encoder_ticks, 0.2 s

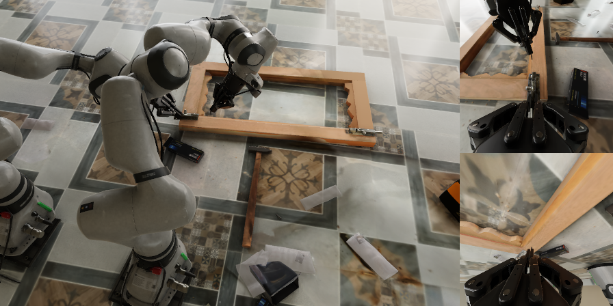R joints -151 -59 131 -82 58 82 14, 578 -188 80, -43 46 -78, -74 -68 1, 5. L joints -126 -79 115 -124 82 155 18, 529 -55 55, 14 -61 -78, -97 -23 0, 12. Camera -235 -535 1073, 53 18 -83, 33 -95 0
325,1374,3540,1111,2712,2977,2212,5,619,1146,3361,639,2982,3810,2253,12

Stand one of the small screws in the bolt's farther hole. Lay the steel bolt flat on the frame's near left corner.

327,1378,3540,1105,2714,2977,2211,0,619,1142,3360,641,2981,3811,2255,0
